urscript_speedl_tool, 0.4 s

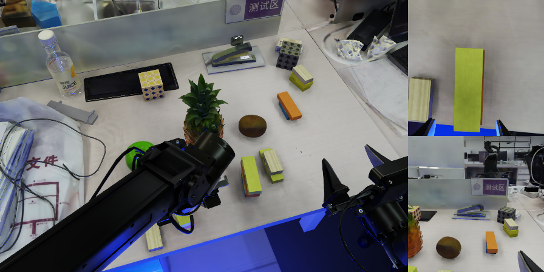R 261 531 326, -33 -7 94, 94 2 33, 88. L -45 615 276, -12 94 31, 94 1 34, 45. Camera 720, 0 82 58, 100 0 0

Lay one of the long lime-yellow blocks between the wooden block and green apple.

speedl(in_tool([0.000, 0.000, 0.000, 0.00, 0.00, 0.00]), a=5) # right
rq_move(0) # right
speedl(in_tool([0.001, 0.001, 0.093, 0.00, 0.00, 0.00]), a=5) # left
rq_move(124) # left
